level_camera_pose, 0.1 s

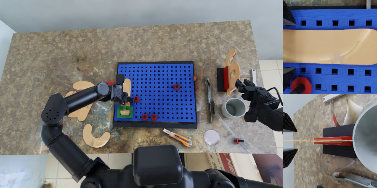R 462 912 325, 6 70 71, -100 0 8, 30. L -213 1096 270, 0 100 2, 100 0 -3, 78. Camera 1127, -9 95 28, 100 9 0
R616728331506570571400500508030 L447774318500600502600500497078

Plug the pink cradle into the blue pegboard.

R616728331506570571400500508029 L446768318499600503600501496075
